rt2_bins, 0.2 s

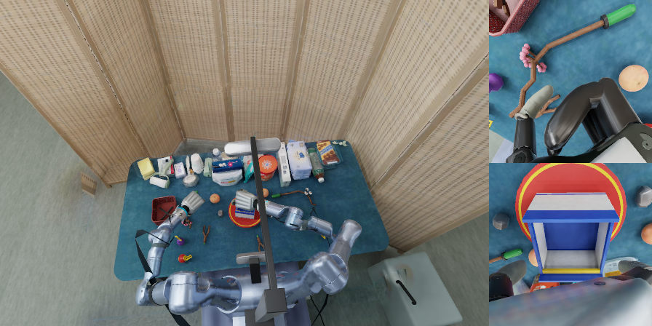R 404 2 173, 31 -8 -95, 24 97 0, 98, tips -13 69 140, -17 156 143, -32 80 99, -43 85 79, -59 88 69. L 424 262 98, -3 -4 -100, 75 -66 0, 46, tips 16 88 126, 33 133 145, 27 81 76, 46 85 70, 60 86 57. Camera -117 35 1324, 54 -3 -84, -8 -100 -2

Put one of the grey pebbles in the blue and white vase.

0 128 128 128 128 128 128 1 128 128 128 128 128 128 128 128 128 128 128 128 128 128 128 127 89 114 109 144 128 127 128 128 128 128 128 128 128 128 128 128 128 128 128 128 128
